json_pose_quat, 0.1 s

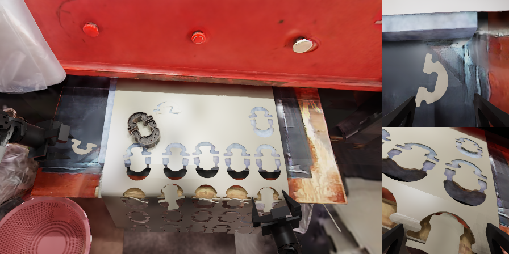R 366 -237 45, 93 3 -36, 13 -95 27, 89. L 552 361 60, 3 -50 -87, -100 6 -7, 64. Camera 259 58 769, 44 -10 -89, -8 -99 7
{"right": {"position": [0.366, -0.237, 0.045], "rotation": [0.074, 0.813, 0.132, 0.562], "gripper": 0.089}, "left": {"position": [0.552, 0.361, 0.060], "rotation": [0.161, 0.655, -0.710, 0.201], "gripper": 0.064}}

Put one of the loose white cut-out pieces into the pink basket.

{"right": {"position": [0.366, -0.235, 0.044]}, "left": {"position": [0.569, 0.363, 0.060], "rotation": [0.146, 0.604, -0.768, 0.155], "gripper": 0.065}}
